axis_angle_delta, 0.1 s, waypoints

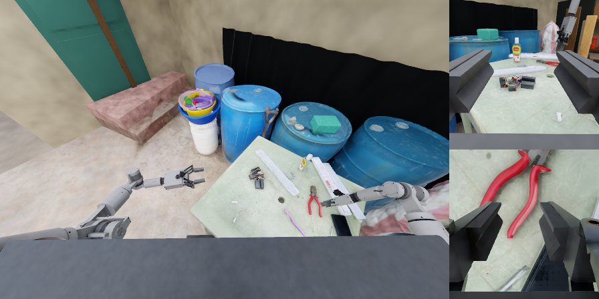R 394 -583 97, 20 7 -98, 26 -96 -2, 36. L 516 122 221, 17 -99 1, -99 -17 0, 57. Base. Camera 107 0 937, 64 0 -77, -1 -100 -1

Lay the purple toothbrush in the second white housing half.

right position: -10.3 11.4 -1.4; rotation: 0.17 -0.68 0.71 16.5; gripper: 3.8
left position: 0.0 0.0 0.0; rotation: 0.29 0.95 0.12 0.5; gripper: 5.8
base: 0.0 0.0 -0.1
